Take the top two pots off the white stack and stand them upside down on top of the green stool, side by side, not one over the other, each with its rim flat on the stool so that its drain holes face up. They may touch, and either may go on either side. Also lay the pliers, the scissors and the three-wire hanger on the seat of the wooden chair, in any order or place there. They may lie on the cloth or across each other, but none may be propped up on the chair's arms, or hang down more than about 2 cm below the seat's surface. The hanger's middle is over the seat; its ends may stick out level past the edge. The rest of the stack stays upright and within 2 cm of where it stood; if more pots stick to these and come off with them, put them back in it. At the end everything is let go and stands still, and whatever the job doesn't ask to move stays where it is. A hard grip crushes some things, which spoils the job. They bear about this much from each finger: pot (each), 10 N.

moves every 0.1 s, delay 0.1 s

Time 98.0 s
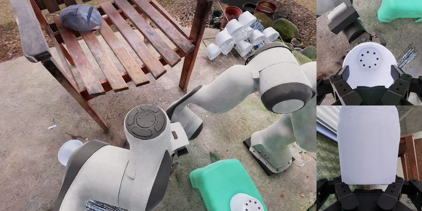C561 R493669275449451429418501557062e584597329 L498650282504600502534500406079e455587168

L502510502
L502510502
L502508502
L503507502
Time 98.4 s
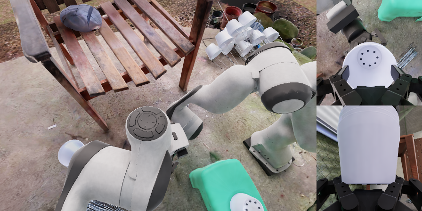C561 R493669275449451429418501557062e584597329 L498652282503600502534500406079e455587168

L503507502
L503506502
L503506502
L503505502
L503504502
L503502502
L503501501
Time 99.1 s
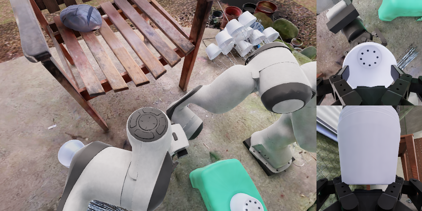C561 R493669275449451429418502557062e584597329 L498652283503600502534501406079e455587168

L503501501
L503500501
L503499501
L503499501
L503498501
L503498501
L502497501
L502496501
L502494501
L502493501
L502492501
L502490501
L502490501
L502491501
L502492500
L502492500
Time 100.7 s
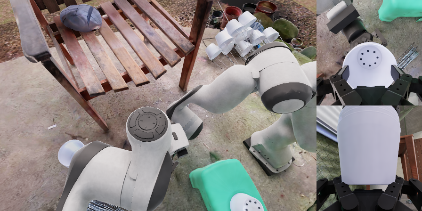C561 R493669275449451429418501557062e584597329 L498652283503600502534501406079e455587168

L502492500
L502492500
R500502499 L502492500
R500502499 L502494500
R500502499 L501496499
R500502499 L501499498
